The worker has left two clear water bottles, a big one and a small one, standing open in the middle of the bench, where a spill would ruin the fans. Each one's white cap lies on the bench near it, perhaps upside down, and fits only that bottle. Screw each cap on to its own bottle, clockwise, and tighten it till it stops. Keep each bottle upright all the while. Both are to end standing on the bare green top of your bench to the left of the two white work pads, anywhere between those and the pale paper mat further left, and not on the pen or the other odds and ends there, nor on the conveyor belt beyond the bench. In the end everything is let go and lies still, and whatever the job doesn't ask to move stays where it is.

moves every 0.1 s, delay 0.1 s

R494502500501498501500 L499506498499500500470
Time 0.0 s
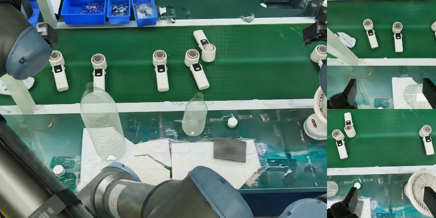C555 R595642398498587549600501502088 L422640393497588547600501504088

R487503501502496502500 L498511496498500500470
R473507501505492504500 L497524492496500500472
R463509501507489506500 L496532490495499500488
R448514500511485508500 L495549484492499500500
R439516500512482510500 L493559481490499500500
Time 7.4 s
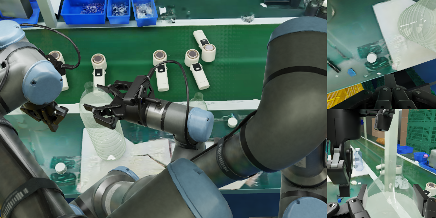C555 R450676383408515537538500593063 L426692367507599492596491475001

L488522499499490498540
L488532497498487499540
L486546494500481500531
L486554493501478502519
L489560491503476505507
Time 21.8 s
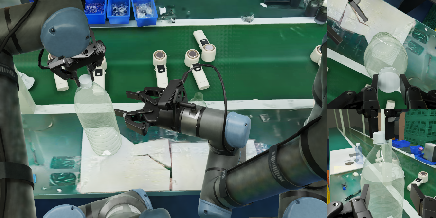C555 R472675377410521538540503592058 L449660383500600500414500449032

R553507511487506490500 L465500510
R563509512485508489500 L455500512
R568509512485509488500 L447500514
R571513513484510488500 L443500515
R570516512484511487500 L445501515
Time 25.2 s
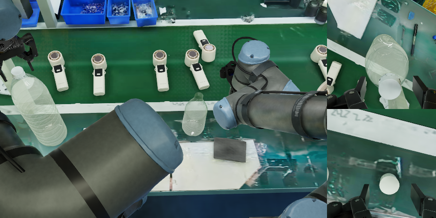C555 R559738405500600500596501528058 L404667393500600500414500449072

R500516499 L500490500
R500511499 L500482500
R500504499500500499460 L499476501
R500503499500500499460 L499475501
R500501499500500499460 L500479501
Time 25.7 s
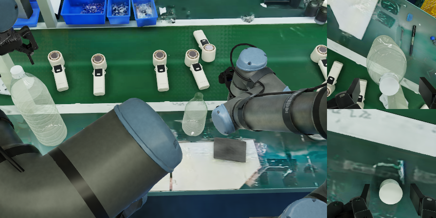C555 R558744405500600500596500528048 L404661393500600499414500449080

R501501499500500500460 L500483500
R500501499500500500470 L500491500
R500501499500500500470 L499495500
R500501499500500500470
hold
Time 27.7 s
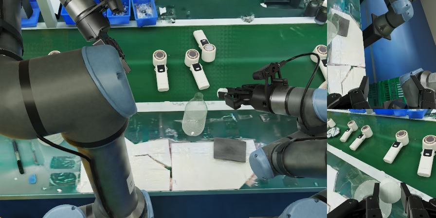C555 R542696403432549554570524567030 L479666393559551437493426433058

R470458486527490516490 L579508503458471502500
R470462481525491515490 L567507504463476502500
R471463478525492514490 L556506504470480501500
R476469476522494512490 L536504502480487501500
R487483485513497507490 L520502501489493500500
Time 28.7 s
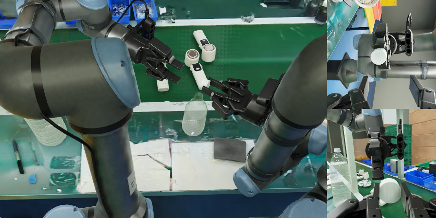C555 R527675393415498553553505585030 L512669396584513448510401491058

L504502499
L508504499499500498500
L517509497498500496500
L523512496496500494500
L530514493496500494500
L531513492496501495500
L526510491498501497500
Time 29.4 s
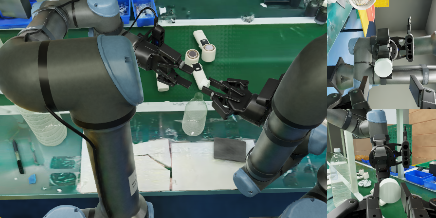C555 R527675393415498553553505585030 L521673394585506448503400494058

L519506492498500498500
L512502494
L508501495
L504500497500501500460
L502500498500501500460
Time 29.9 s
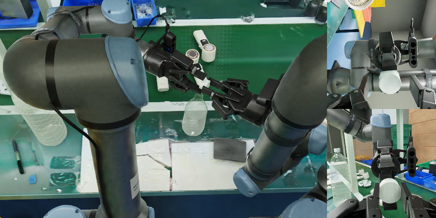C555 R527675393415498553553505585030 L528675392585503448501400496057

L501500500500500500460
L500501500500500500460
L500501500500500500470
L500500500500500500470
L500500500500500500470
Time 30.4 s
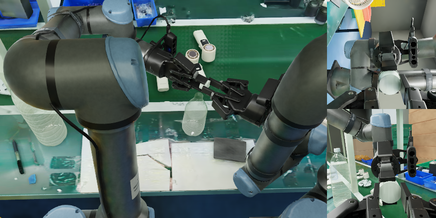C555 R527675393415498553553505585030 L528675391585503447501400496030

hold
R500499499500500500540
R501499499500500500540
R501499500500500500540
R500501501500500500540
R501501500500500500536 L499500501
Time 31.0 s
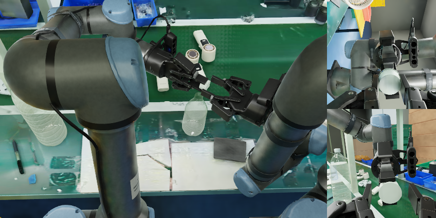C555 R527675393415498553553505585058 L528675391585503447501400496030

R502502500500500500524 L497500502
R509505501499500499511 L493501504502501503490
R514508501498500498500 L491502506503501506490
R522522502497498493500 L489504507508502514490
R525534501495496490500 L489506507511503519490
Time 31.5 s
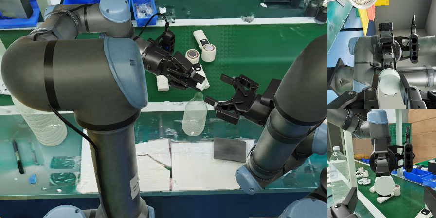C555 R531677393415500552552505585088 L526676393584508447506400494030

R526550502494493486500 L492508505515503527490
R522556501493492484500 L495511502516503530490
R515557501494491484500 L498512500520501536490
R510551500495491486500 L498513500522501538490
R505537501497493491500 L499513500524498540490
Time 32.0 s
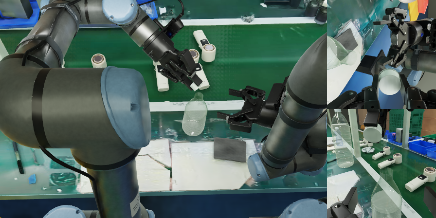C555 R540699394412523542543501590088 L523680395567556452548417471030

R503526501498495495500 L499513500524497539490
R501512500499498498500 L500514500525494538490
R501505500 L500513500526493536490
L500511500523493529490
L499508500519495524490
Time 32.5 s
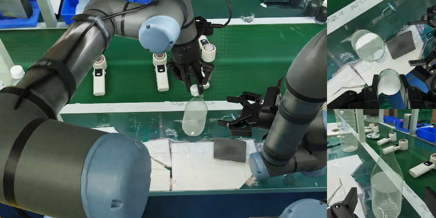C555 R541708394412530536538501592088 L523686395521597484586474455030

L499506500512497515490
L500504499509497511490
L500503499504498505490
L500501499502499503490
hold
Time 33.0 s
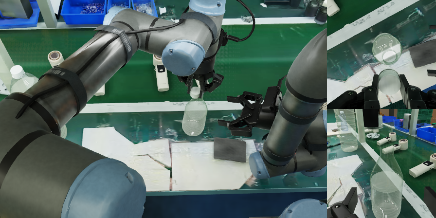C555 R541708394412530536538500592088 L522688395500600500591500458030

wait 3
R497501501
R494502502
R486506505
R481509508
R472512512
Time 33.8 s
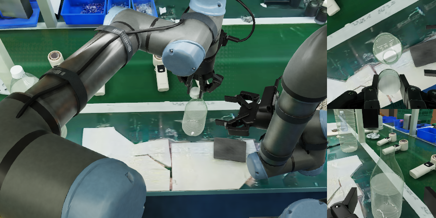C555 R538708395412530536538500592088 L522689395500600500591501458030

R468513514
R468512513
R473511511
R480508509
R484507507
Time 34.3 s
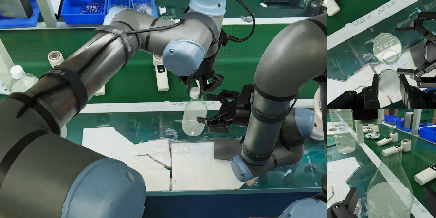C555 R525713400412530536538500592088 L522689395500600500591501458030

R490504504
R493503502
R497502501500500500460
R499502501500500500460
R500501500500500500460
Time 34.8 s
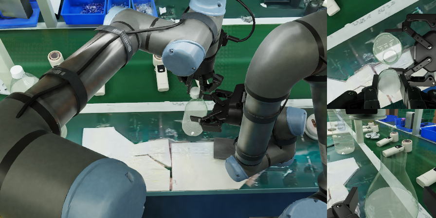C555 R521714402412530536538500592079 L522689395500600500591501458030

R500501500500500500460
R500501500500500500460
R500501500500500500460
hold
hold
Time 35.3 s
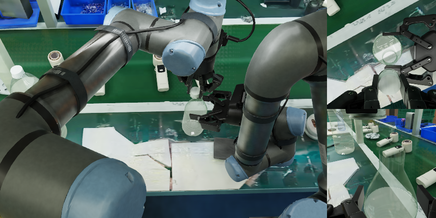C555 R521714402412530536538500593072 L522689395499600500591501458030

L503502503
L505505506
L509510512
L511513516
L509514513
L505512507
L501510501
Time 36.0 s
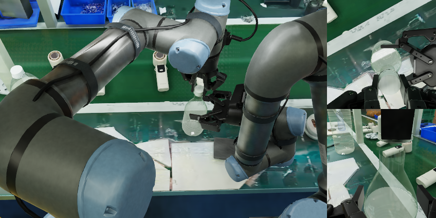C555 R521714402412530536538500593072 L526693400500600500591501458030

L500510499
L499508499
L499507499
L500505500
L500505500
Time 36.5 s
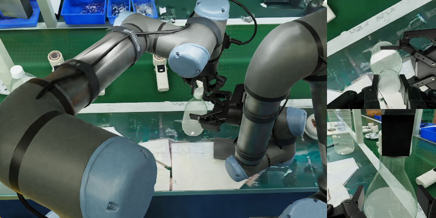C555 R521714402412530536538500592072 L526696400499600500591501458030

L500502501
hold
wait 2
L500502501500503499490
L500503501500505499490
L501503500500507499490
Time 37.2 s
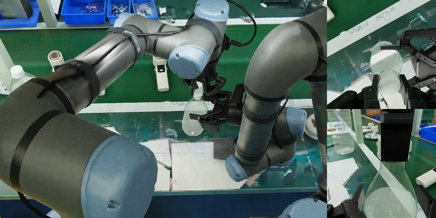C555 R521714402412530536538500592072 L526697400500600500590500456030

L501502500500506500490
L501501500500518500490
L501501500500531500490
L501500500500541500490
L501500500500542500490
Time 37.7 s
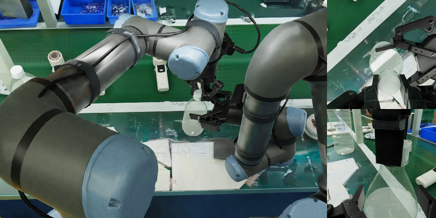C555 R521714402412530536538500592072 L526698400500600500574500432030

L501500500500541500490
L501500500500541499490
L501500499500541499490
L501500499500542499490
L501499499501541500490
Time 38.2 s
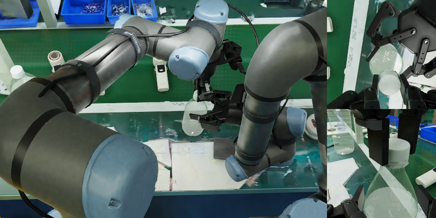C555 R521714402412530536538500592072 L526698400500600500518500402030

L501499499500541500490
L501500498500541500490
L501500498500542500490
L501500498500541500490
L501500498500541500490
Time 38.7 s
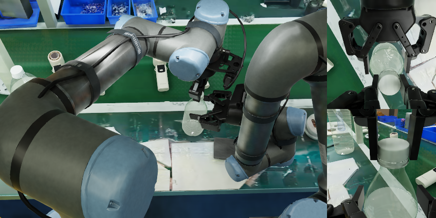C555 R521714402412530536538500592072 L526698400500600500454500411030

L501500498499541500490
L500501498499542500490
L500501498499542500490
L500501498500541499490
L500500498500526500490
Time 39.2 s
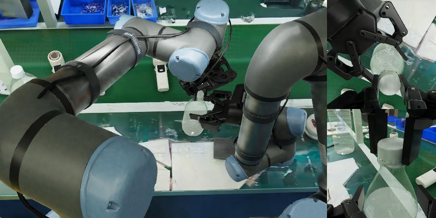C555 R521714402412530536538500592072 L526698400500600500410500457030

L500500498500511500490
L500500498
L500501498
L500501498
L500501498
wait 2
L500501497499505499490
L500501496498509499490
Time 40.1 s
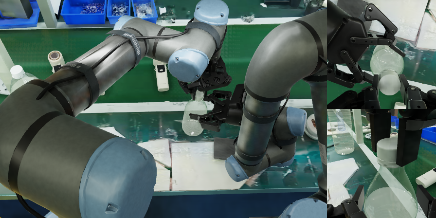C555 R521714402412530536538500592072 L526698400500600501404500473030

L500501496498523499490
L500500497499533500490
L500501498500541500490
L500501498500541500490
L499501498500541500490
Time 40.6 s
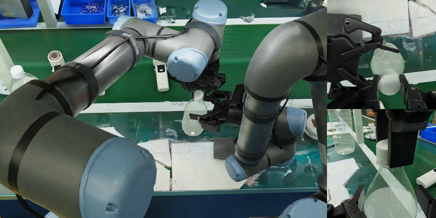C555 R521714401412529536538500593072 L526698399500600500401500515030

L499500498500542500490
L499501498499541500490
L499501498499541500490
L499501498499541500490
L499501498500542500490
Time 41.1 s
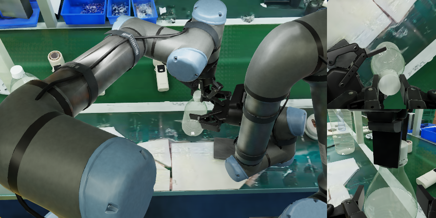C555 R521714401412529536538500593072 L526698399500600499430501572030

L499501499500541500490
L499501499500541500490
L500500500500500500490
L500500500500500500490
L500500500500494500490
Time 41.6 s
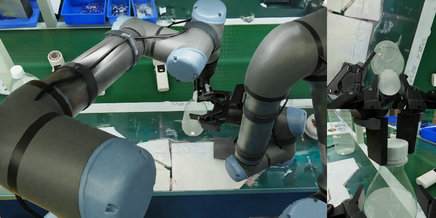C555 R521714402412529536538500593071 L526698400501600500467500594030

L500500499500511500490
hold
hold
L499500500500485500490
L498500499500469501490
